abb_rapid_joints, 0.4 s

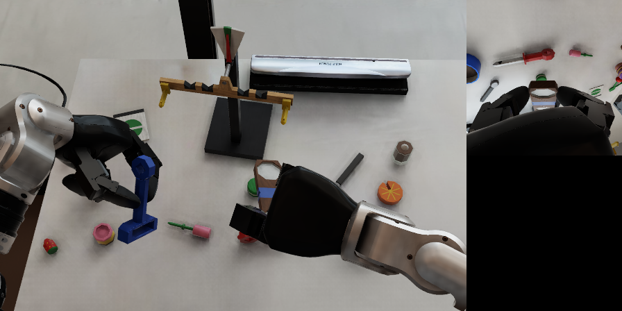R joints -29 -68 45 -32 -57 -8 -10, 245 -60 132, 42 20 -88, -1 98 22, 34, tips -14 57 126, -14 98 124, -48 37 56. L joints -51 46 -31 15 -1 33 -72, 267 102 141, -76 -61 -21, 59 -51 -63, 14, tips 20 75 120, 24 96 125, 51 43 48. Camera -3 -26 708, 50 2 -87, -2 -100 -4
T_ROB_R: MoveAbsJ [-29.3,-67.7,45.3,-32.1,-57.0,-8.2,-10.0], vmax, fine, tool0;
T_ROB_R: g_MoveTo 33.8;
T_ROB_R: Set_thumb [-13.8,56.5,126.1];
T_ROB_R: Set_index [-14.4,98.3,123.5];
T_ROB_R: Set_middle [-48.0,36.6,56.1];
T_ROB_L: MoveAbsJ [-51.4,45.6,-31.3,14.6,-1.0,33.3,-72.0], vmax, fine, tool0;
T_ROB_L: g_MoveTo 13.9;
T_ROB_L: Set_thumb [20.0,75.2,119.9];
T_ROB_L: Set_index [23.6,95.7,124.9];
T_ROB_L: Set_middle [50.8,42.5,47.6];

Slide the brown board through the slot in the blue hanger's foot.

T_ROB_R: MoveAbsJ [-36.8,-65.0,46.7,-20.3,-51.5,-27.5,-26.0], vmax, fine, tool0;
T_ROB_R: g_MoveTo 18.7;
T_ROB_R: Set_index [-14.4,98.5,123.6];
T_ROB_L: MoveAbsJ [-51.4,45.7,-31.4,14.6,-1.1,33.3,-72.0], vmax, fine, tool0;
T_ROB_L: g_MoveTo 0.0;
T_ROB_L: Set_index [23.7,95.9,125.0];
